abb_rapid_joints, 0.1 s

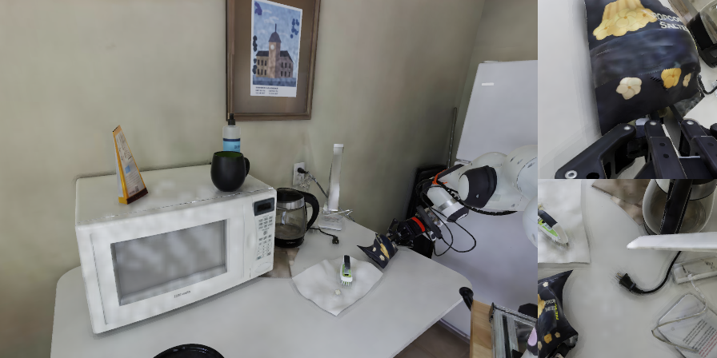R joints -68 82 -5 -47 58 88 -5, 522 417 30, -65 61 -46, 22 73 65, 13. Camera -598 211 599, 77 56 -30, 60 -80 4
MoveAbsJ [-67.8,82.2,-5.2,-46.5,57.7,87.6,-5.0], vmax, fine, tool0;
g_MoveTo 13.2;

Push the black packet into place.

MoveAbsJ [-67.7,80.9,-5.2,-48.1,57.8,87.6,-5.2], vmax, fine, tool0;
g_MoveTo 0.0;
